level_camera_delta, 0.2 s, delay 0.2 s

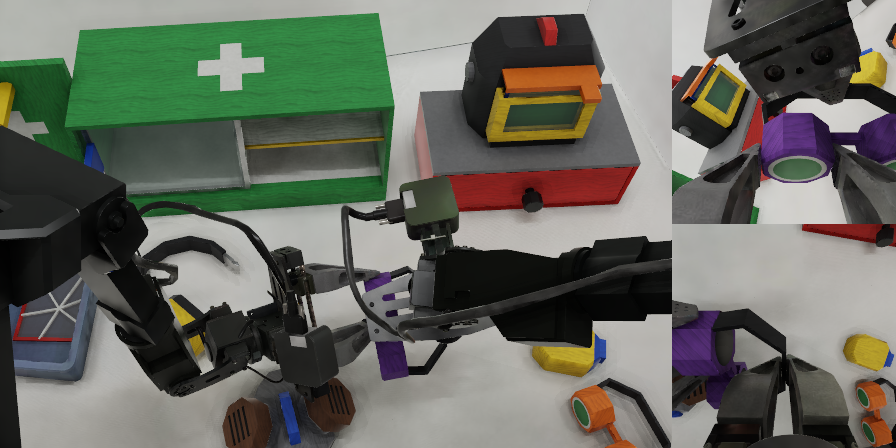R 107 684 340, 6 94 35, 98 -11 15, 3. L 36 671 353, 88 18 43, 18 71 -68, 44. Camera 826, 0 83 55, 100 0 0

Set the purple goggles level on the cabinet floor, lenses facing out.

R499497499500500500520 L500500500500500500456
